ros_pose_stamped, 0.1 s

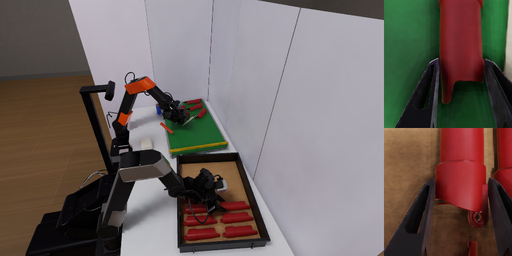R 453 -343 27, 77 -10 -64, -13 -99 0, 41. L 383 282 58, 47 61 -64, 80 -60 2, 37. Camera 220 -787 781, 17 79 -59, 98 -22 0
right_pose: {position: {x: 0.4533, y: -0.3430, z: 0.0269}, orientation: {x: 0.903, y: -0.059, z: 0.426, w: 0.026}}
right_gripper: {position: 0.0406}
left_pose: {position: {x: 0.3832, y: 0.2823, z: 0.0584}, orientation: {x: -0.809, y: -0.409, z: -0.382, w: 0.181}}
left_gripper: {position: 0.0371}

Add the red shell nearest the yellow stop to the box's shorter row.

right_pose: {position: {x: 0.4523, y: -0.3427, z: 0.0229}, orientation: {x: 0.904, y: -0.059, z: 0.422, w: 0.026}}
right_gripper: {position: 0.0546}
left_pose: {position: {x: 0.3829, y: 0.2822, z: 0.0556}, orientation: {x: -0.809, y: -0.407, z: -0.381, w: 0.185}}
left_gripper: {position: 0.0000}
